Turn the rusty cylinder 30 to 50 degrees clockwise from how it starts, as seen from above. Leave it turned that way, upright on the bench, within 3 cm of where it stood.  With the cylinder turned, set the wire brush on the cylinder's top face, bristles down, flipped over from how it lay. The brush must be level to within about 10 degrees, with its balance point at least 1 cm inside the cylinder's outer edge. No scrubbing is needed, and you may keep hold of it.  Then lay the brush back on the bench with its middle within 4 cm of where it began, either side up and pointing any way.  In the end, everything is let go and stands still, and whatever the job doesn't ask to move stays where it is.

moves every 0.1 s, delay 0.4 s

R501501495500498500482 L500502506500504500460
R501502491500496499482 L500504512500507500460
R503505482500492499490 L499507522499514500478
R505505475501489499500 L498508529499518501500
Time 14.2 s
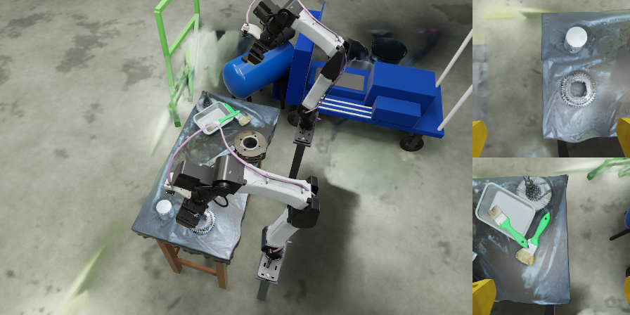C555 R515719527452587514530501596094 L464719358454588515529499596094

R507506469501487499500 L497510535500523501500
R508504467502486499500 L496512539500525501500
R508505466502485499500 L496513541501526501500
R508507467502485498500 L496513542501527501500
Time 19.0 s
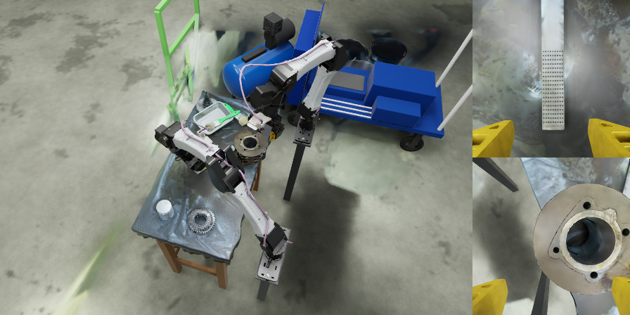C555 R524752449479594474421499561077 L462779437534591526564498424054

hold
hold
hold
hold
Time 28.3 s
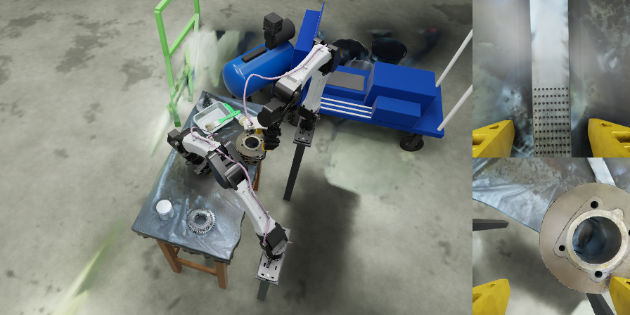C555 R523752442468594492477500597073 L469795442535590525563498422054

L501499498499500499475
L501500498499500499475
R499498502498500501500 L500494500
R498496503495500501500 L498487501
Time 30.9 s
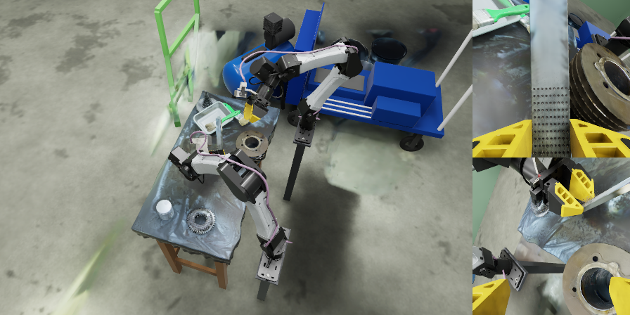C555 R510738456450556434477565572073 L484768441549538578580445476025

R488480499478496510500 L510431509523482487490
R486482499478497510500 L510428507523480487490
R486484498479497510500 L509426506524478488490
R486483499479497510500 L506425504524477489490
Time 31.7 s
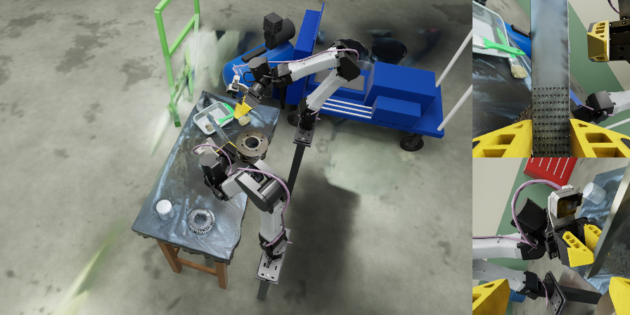C555 R500733458446520418470586541073 L493755442525510596558419493025

R490478492485499512500 L498446497519481493490
R491477483491499511500 L496451495517483495490
R492477478495500510500 L492457494515487499490
R489478478497501509500 L492462495514490502490
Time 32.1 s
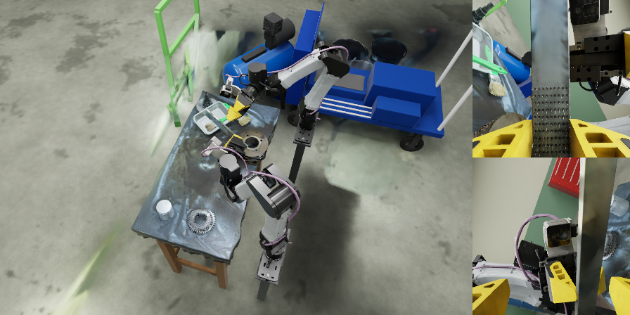C555 R494733457445502416468592523073 L498746444508498600545411495025

R487484485498503506500 L493466495512493504490
R487490490499504504500 L495467495512495506490
R489493492499504503500 L497467496512497507490
R490495492500504502500 L499467496512497507490
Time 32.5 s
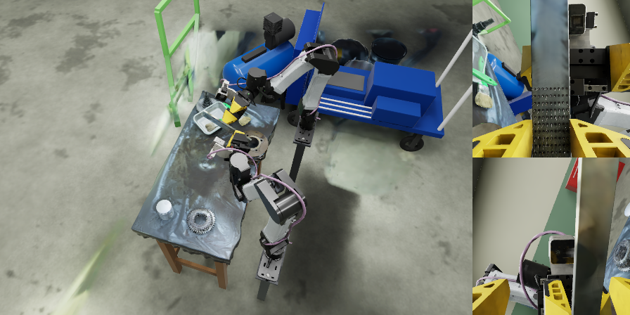C555 R491730451448491415462591514073 L499742444494493600537407496025

R492497491500503502500 L501469496511499507490
R494499492 L503472497509501506490
R494502491 L504479498507502505490
R495502491 L504487500504502504490
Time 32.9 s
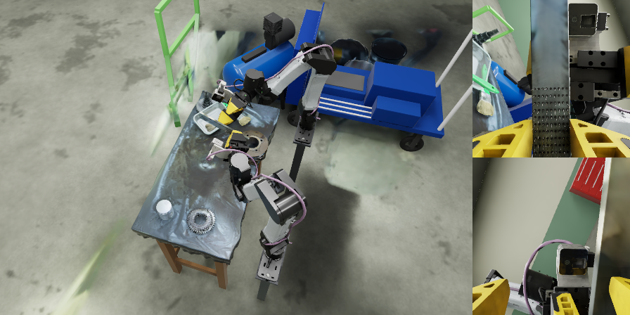C555 R487727448447489416460591513073 L496741444489492599536407496025

R494500492 L502494501
R495498496500502502500 L500498502
R496498499500502502500 L499499502
R497499500501502502500 L498501501
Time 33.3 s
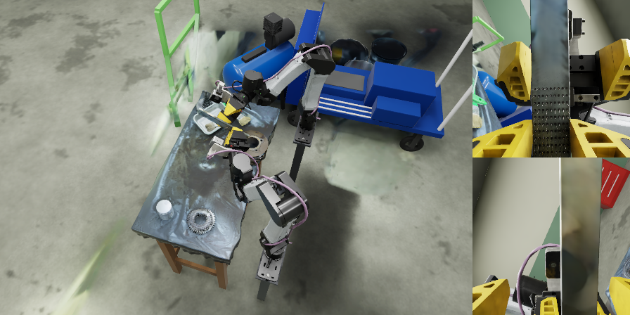C555 R486726445447488416460591513073 L497734442489484598541409490025

R498498500501502503500 L498503501
R498498500501502503500 L499504501
R498498500500502503500 L499504501
R499498500 L499503501
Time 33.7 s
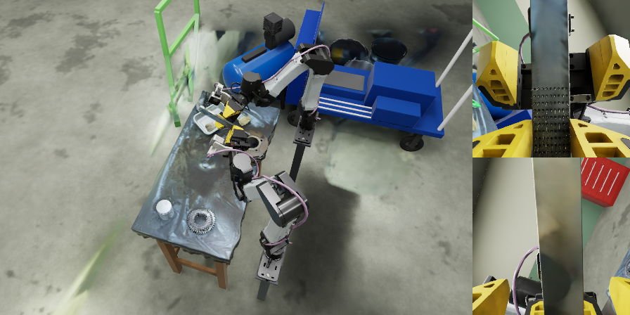C555 R485726444447489416460591513073 L497732443490482598542410487025

L499503501
R500498500 L499503501
L499503500
L499502500
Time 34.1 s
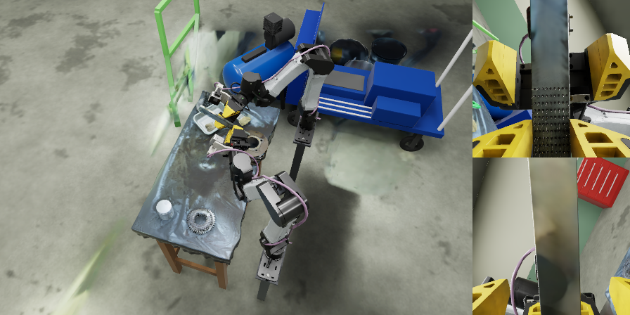C555 R484726444446489416460591514073 L497732443490481598543410487025

hold
hold
hold
hold
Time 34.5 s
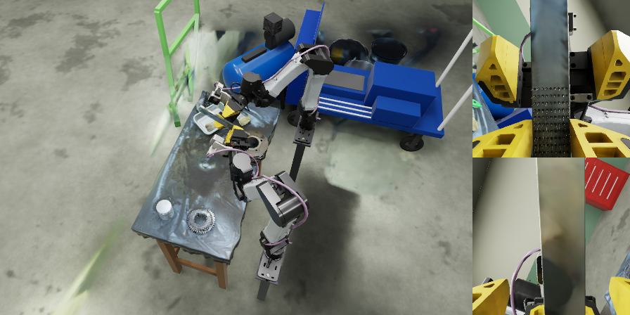C555 R484726444446488417459590514073 L497733443490482598542410488025

hold
R499505502
R498507503
R499507503
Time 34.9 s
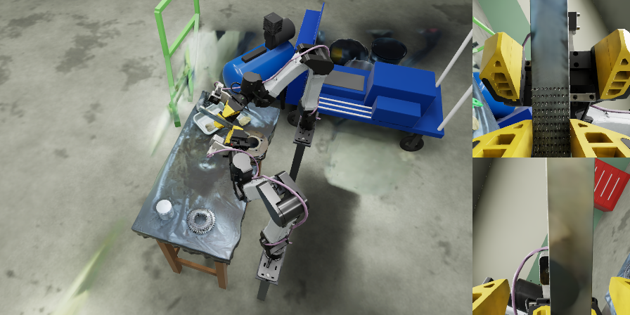C555 R484725444446487417458590514073 L497733443490483598542410489025

R500505503
R502502502500499499474
R502502502500499499474
R502503502500499499486
R502503502
R502503502
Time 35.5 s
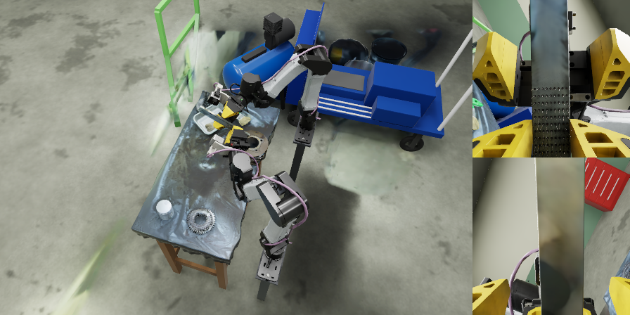C555 R483727444446487417458590514068 L497733443490483598542410489025

R501503502
R501502501500500499460
R501501500500500499460
R501501500500500499473
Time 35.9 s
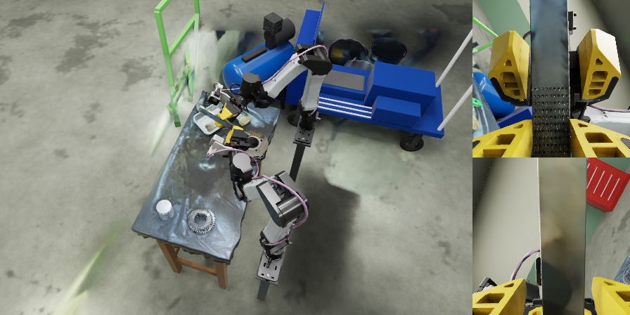C555 R483727444446487417457589514048 L497733443490483598542410489025

R501501500500500499476
R501501500500500499476
R501501500500500499476
L501500500500500499540
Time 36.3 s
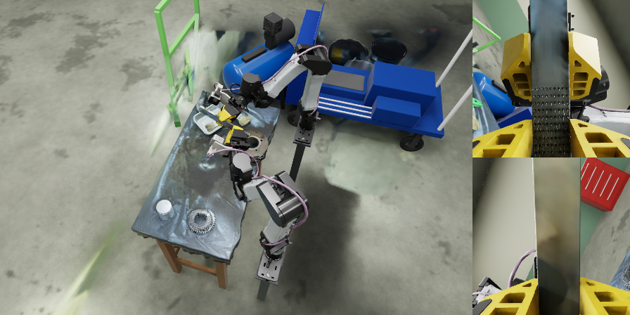C555 R483727444446487417458590514026 L497733443490483598542410489025

L501500499500500500540
R502500503 L500501493500499500534
R504497506 L500502487500497500500
R506497508503498502490 L498505475500494500500
R507495509506497504490 L495512465499491499500
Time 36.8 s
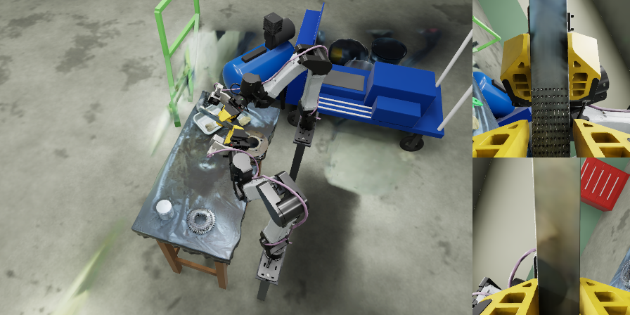C555 R484728444446488417459590514026 L497733443490483598542410489047

R509494508510494506490 L483513460498488498500
R511494507513492507490 L476510460498487498500
R510494505513492507490 L476510467498488498500
R512493504514491508490 L474512472496490497500
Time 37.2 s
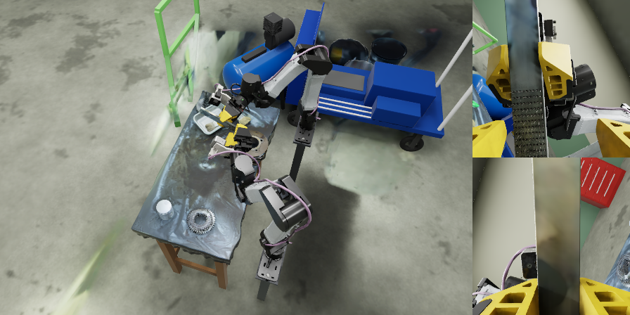C555 R484730446446490416461591515026 L498731439489481597543411487065

R514494503516490508490 L470515475495490495500
R514495503515490508490 L471514478495491495500
R516497501517489508490 L470512481496492494500
R519500500520488508490 L468510484496493495500
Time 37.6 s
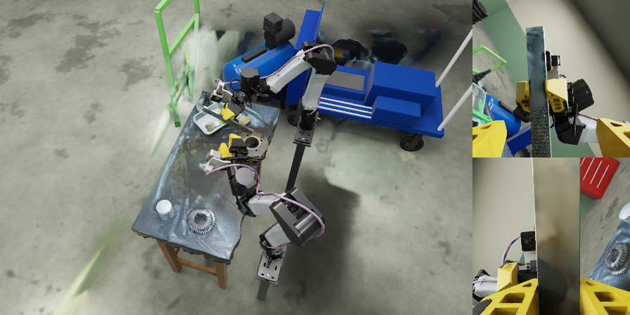C555 R487731449451498413458588522026 L491729426475477594547412491065

R516500499516490507490 L475508489497495495500
R518502498517489507490 L477506493497496496500
R521506497518488506490 L479506495498496496500
R522506495521487507490 L478507495497496496500
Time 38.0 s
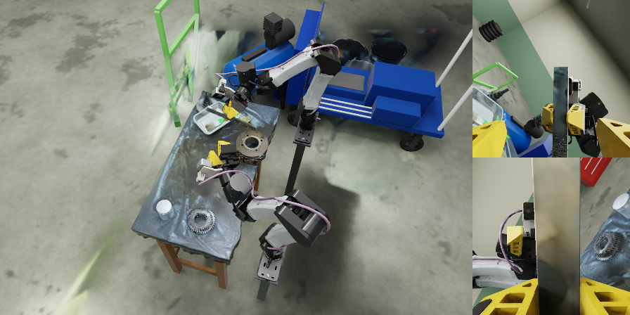C555 R491730450459509409451582530026 L480729418463479591547412498065

R525506493523485508490 L481507496498496495500
R525511491524485507490 L489508499498499496500
R524516490525485506490 L494510501498500496500
R522522491525486504490 L496511501498500496500
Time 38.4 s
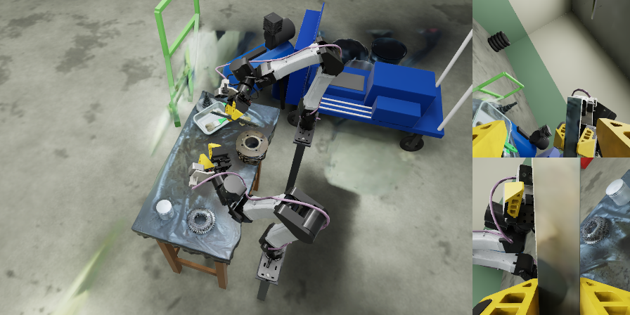C555 R495731450466523409444573539026 L473728415457479588547411501065

R520523493526487504490 L497510501498500496500
R518522494526487505490 L497510501498500496500
R516520494526486506490 L497509501498500496500
R514520495525486506490 L497509501498500496500
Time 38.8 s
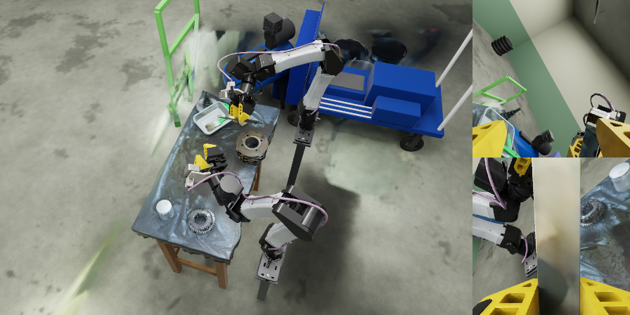C555 R501732448476539411433559545026 L470727414455479587546411503065

R512521496525487506490 L498507500499500497500
R511522497525487506490 L498504500
R509521498526487506490
R507521499526487506490
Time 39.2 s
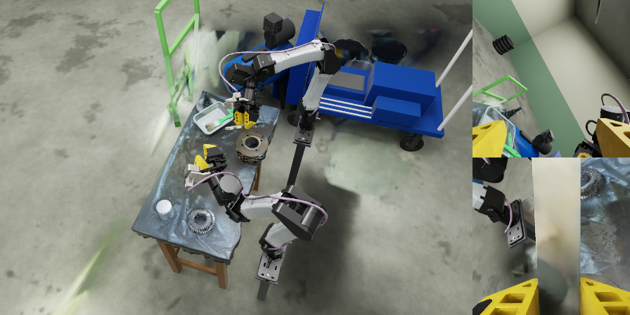C555 R506738445484559420424544548026 L470728414455481587545411503065

R505521501525487506490
R504521503524488506490
R502519504523489506490
R501514503519490505490
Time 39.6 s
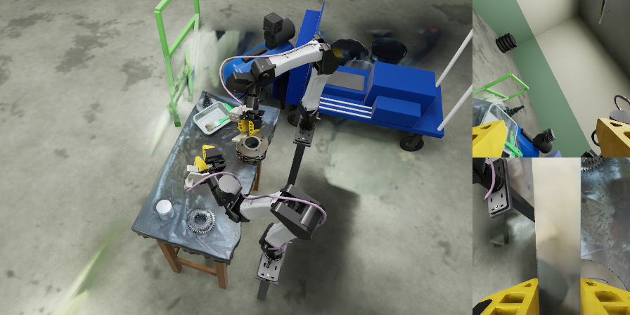C555 R510744442490575434416529545026 L469730414454482587542410504065

R500510503516492504490
R499508504514493504490
R499508503513493503490
R500507502511493503490
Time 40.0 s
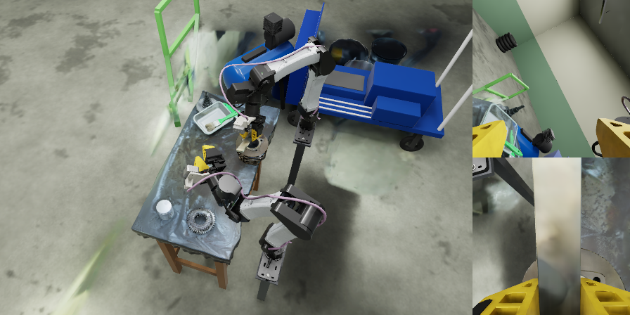C555 R512751442493587451409515540026 L469730414454482587542410504065

R500506501511493503490
R500506501511494503490
R500504501508495502490
R499501501506496501490
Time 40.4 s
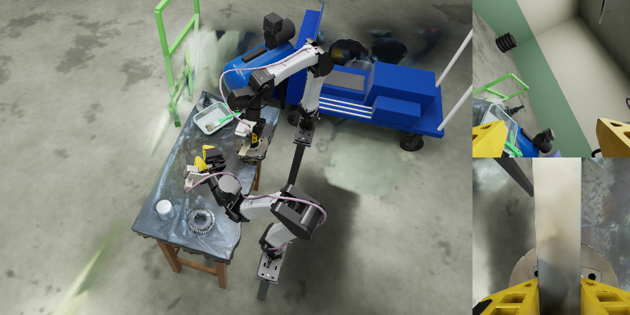C555 R512755442492592462407507535026 L469730414454482587542410504065

R499499501504497500490
R500498500503498500490
R500499499502498499490
hold
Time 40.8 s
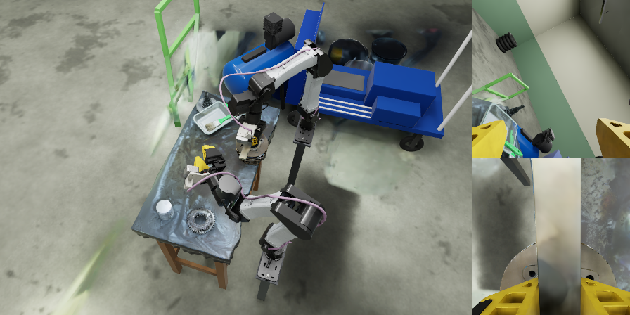C555 R512757442491594468405501532026 L469730414454482587542410504065

hold
hold
hold
hold
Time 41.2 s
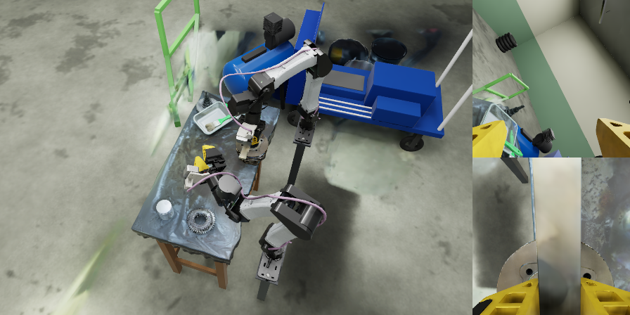C555 R511756442490595470405500531026 L469730414454482587542410504065

hold
hold
R501507500
R501514501
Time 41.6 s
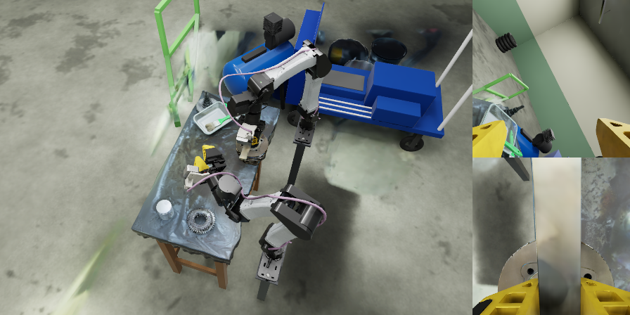C555 R512756442492595471404501530026 L469730414454482587543410504065

R502515501
R503518501
R501515500
R501515500
R501514500
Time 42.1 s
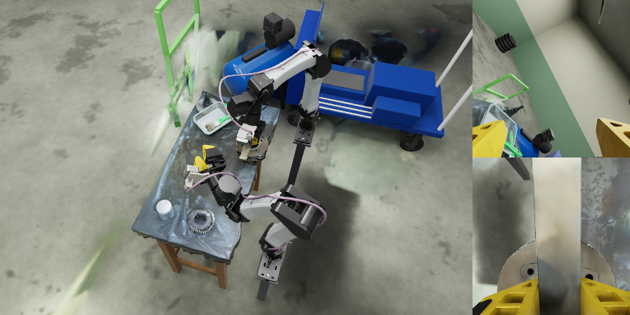C555 R512758443492595471404501529026 L469730414454482587543410504065

R500511500
R500510499
R500510499498500502490
R501511500
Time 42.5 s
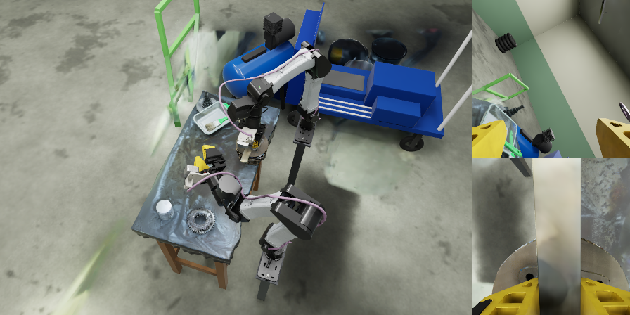C555 R513763443493596472404502529026 L469730414454482587543410504065

R501509500
R501507500
R501507501
R501507500
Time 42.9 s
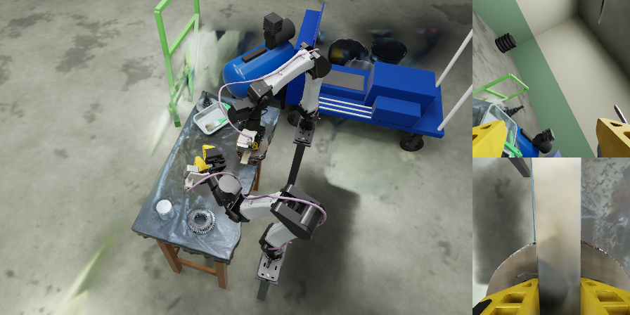C555 R512765443493596471404502529026 L469730414454482587543410504065

R501507500
R501507501
R501507501
R501506501
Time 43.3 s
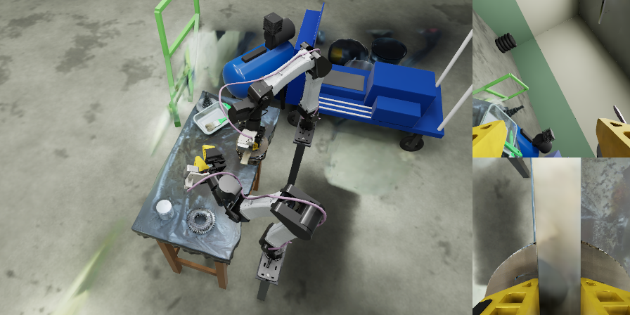C555 R513765443492595471404501529026 L469730414454482587543410504065

R501506501
R501506501
R501506501
R501506501
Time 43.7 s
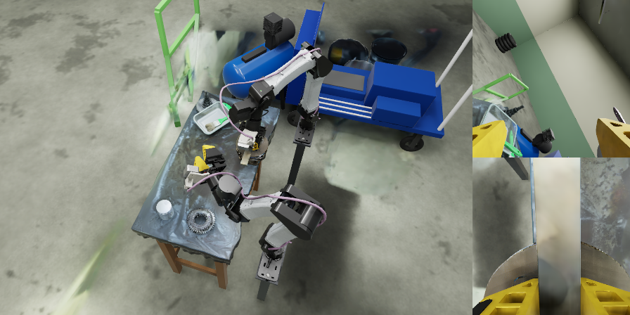C555 R513766443491595470404500529026 L469730414454482587543410504065

R501506501
R501506501
R501506501
R501506501
R501505501
R499498501500503499490
R498490501500505499490
R487478502501509499490
R476466504501513499490
R464465505501516499490
R461472510501518498490
R466483513502517496490
R466492513503516496490
R464495512502516497490
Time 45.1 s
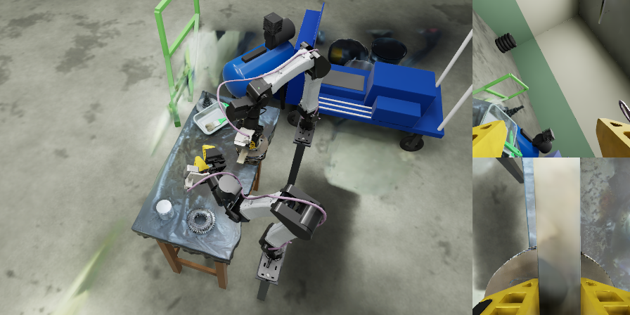C555 R508760441488595470406499534026 L469730414454482587543410504065

R464497511502515497490
R463503511501516498490
R463509510501516498490
R466512510501515498490
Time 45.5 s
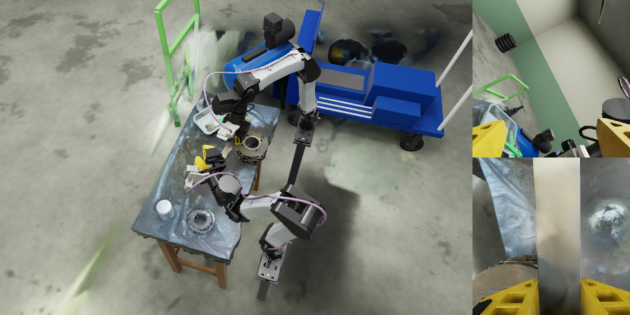C555 R494756443485595472412500547026 L469730414454482587543410504065

R467518508501516500490
R469523507501516501490
R472523506500516502490
R477530505500516502490
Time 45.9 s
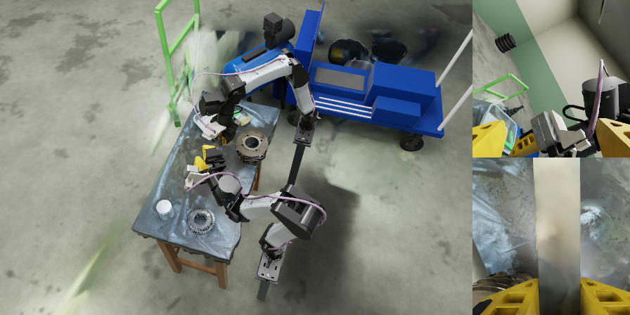C555 R483760445484596476419501558026 L469730414454482587543410504065

R483537506500517501490
R488530506501514500490
R489530504500511501490
R489528503500507503490
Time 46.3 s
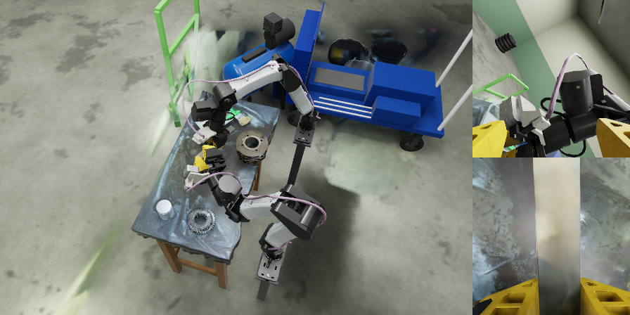C555 R475768445482596479427501568026 L469730414454482587543410504065

R492528503500505502490
R492526502500504502490
R491521502500504502490
R492517502500504502490
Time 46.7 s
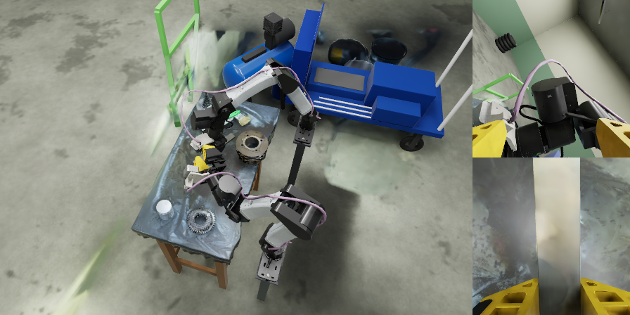C555 R474780446481596481434501575026 L469730414454482587543410504065

R492513502500503502490
R494511502500503501490
R495508503500503501490
R496508503
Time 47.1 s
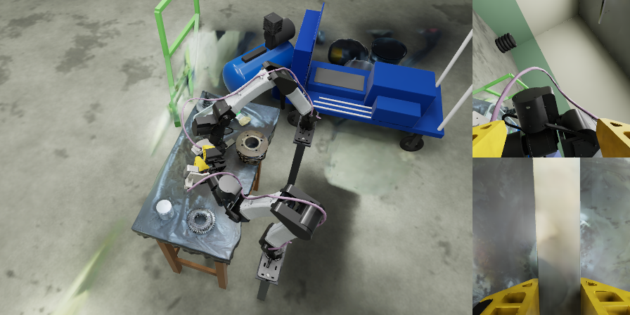C555 R474788446480596482435501576026 L469730414454482587543410504065

R496509503
R496510503
R497510504501503500490
R498508504501503499490
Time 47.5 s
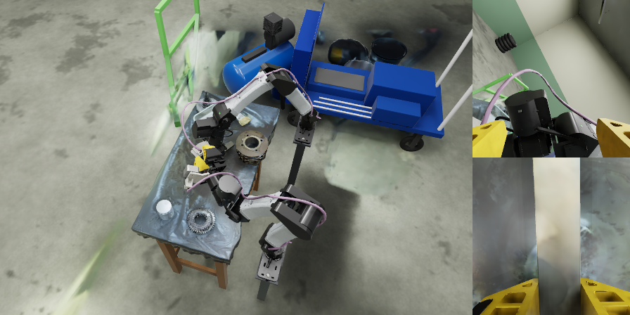C555 R473791446479596481435501576026 L469730414454482587543410504065

R498504504501503499490
R497502504
R497501503
R497501504
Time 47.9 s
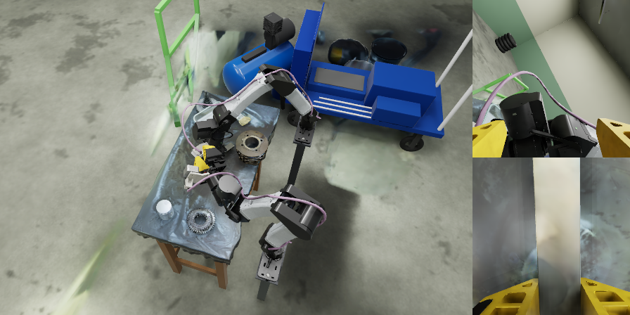C555 R473794446479596481435500576026 L469730414454482587543410504065

R497501504
R497500503
R497500503
R497500502
R498500502
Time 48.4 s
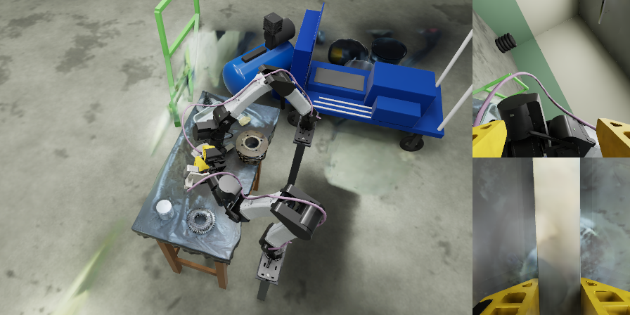C555 R473795446479596481435501576026 L469730414454482587543410504065

hold
hold
hold
hold
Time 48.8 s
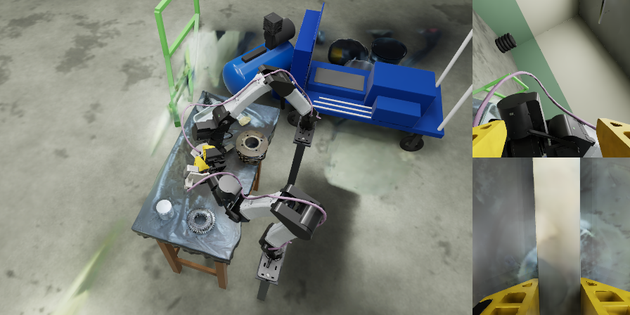C555 R472795446479596482437501577026 L469730414454482587543410504065

R501500501500500500523
R501500500500500500523
R501498500500500500520
R501497499
R502488499
R501479499
